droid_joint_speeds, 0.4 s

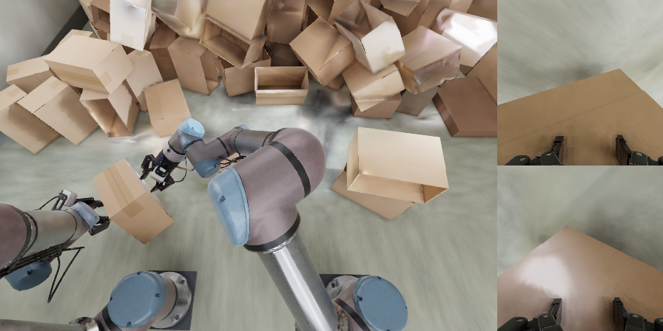R joints 127 -46 89 -143 -42 -99, 375 413 179, -35 68 -65, -69 -65 -32, 58. L joints 141 -80 141 -151 -135 100, 273 524 180, 55 -46 -70, 72 69 11, 59. Camera -6 -6 960, 51 4 -86, 2 -100 -4

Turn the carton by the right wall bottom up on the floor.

[0.00, 0.18, 0.05, -0.56, 0.07, 0.04, 0.33, 0.06, 0.38, 0.07, -0.67, -0.10, 0.10, 0.34]
